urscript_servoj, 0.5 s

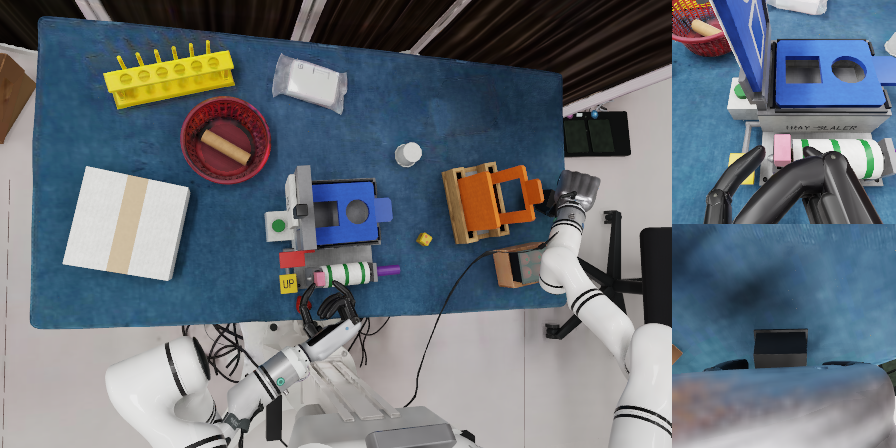R joints 44 -90 18 -51 3 47 -82, 480 -526 39, -7 -15 -99, 91 -41 0, 67, tips -15 86 132, -28 140 148, -26 72 85, -38 80 64, -56 81 57. L joints -56 -107 33 -101 78 96 119, 288 66 126, 70 7 -71, 9 -100 0, 32, tips 24 95 113, 48 127 137, 41 79 83, 54 82 67, 68 86 54. Camera 348 258 949, 6 -25 -97, 0 -97 25
servoj([0.7755, -1.5767, 0.3112, -0.8850, 0.0438, 0.8271, -1.4273]) # right
rq_move(81) # right
set_thumb([-0.015, 0.086, 0.132]) # right
set_index([-0.028, 0.140, 0.148]) # right
set_middle([-0.026, 0.072, 0.085]) # right
set_ring([-0.038, 0.080, 0.064]) # right
set_little([-0.056, 0.081, 0.057]) # right
servoj([-0.9772, -1.8612, 0.5734, -1.7569, 1.3691, 1.6757, 2.0686]) # left
rq_move(171) # left
set_thumb([0.024, 0.095, 0.113]) # left
set_index([0.048, 0.127, 0.137]) # left
set_middle([0.041, 0.079, 0.083]) # left
set_ring([0.054, 0.082, 0.067]) # left
set_little([0.068, 0.086, 0.054]) # left

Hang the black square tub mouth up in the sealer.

servoj([0.7671, -1.6043, 0.3056, -0.8452, 0.0165, 0.8076, -1.4063]) # right
rq_move(195) # right
set_thumb([-0.013, 0.093, 0.125]) # right
set_index([-0.029, 0.130, 0.147]) # right
rq_move(157) # left
set_index([0.048, 0.126, 0.137]) # left
